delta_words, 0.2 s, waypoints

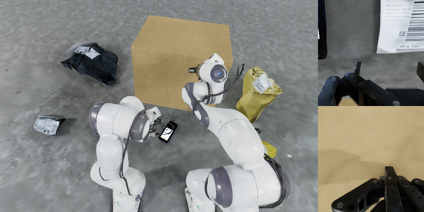R 221 771 721, -3 70 72, -100 0 -4, 0. L -44 1155 612, 14 88 46, -96 0 29, 88. Camera 1220, 1 85 53, 100 -1 0

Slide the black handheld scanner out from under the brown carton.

R left 1 up 5 near 15 tipaway 5 cw 1 open 1 L left 15 up 8 away 17 tipaway 2 ccw 2 open 1
